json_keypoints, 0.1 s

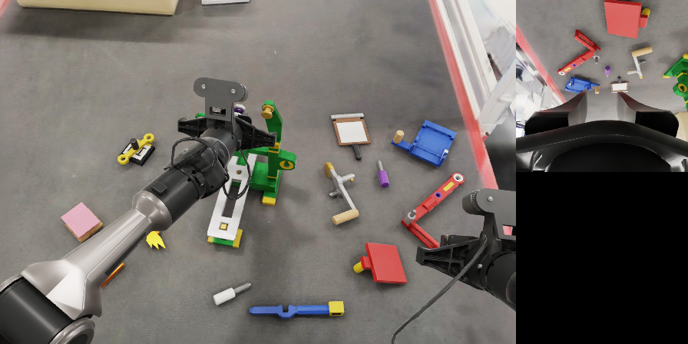R 278 -313 229, 60 0 -80, 3 100 2, 32. L 529 19 215, 85 -17 -50, 20 98 0, 22. Camera 22 -23 795, 56 0 -83, 1 -100 0
{"right": {"points": [205.5, -312.1, 325.1, 276.9, -338.8, 228.8, 278.6, -286.3, 229.9]}, "left": {"points": [426.5, 40.0, 274.4, 532.8, 39.7, 214.8, 524.4, -1.4, 214.9]}}

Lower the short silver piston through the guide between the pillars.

{"right": {"points": [205.6, -312.2, 325.2, 277.0, -338.9, 228.8, 278.8, -286.2, 230.0]}, "left": {"points": [425.5, 39.5, 269.7, 529.6, 28.3, 210.1, 525.4, 8.7, 209.9]}}
